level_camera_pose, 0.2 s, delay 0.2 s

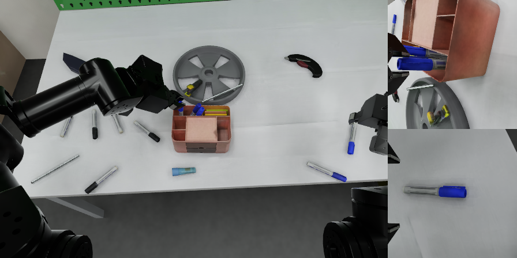R 523 770 398, 8 97 24, -94 -1 35, 74. L -76 705 461, 65 74 17, -22 -2 98, 18. Camera 857, -4 89 46, 100 4 0
R631692350508597524406499535074 L481676365565574517478498598018

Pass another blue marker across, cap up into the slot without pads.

R631692350508597524406499535075 L488681364555582516479495598000
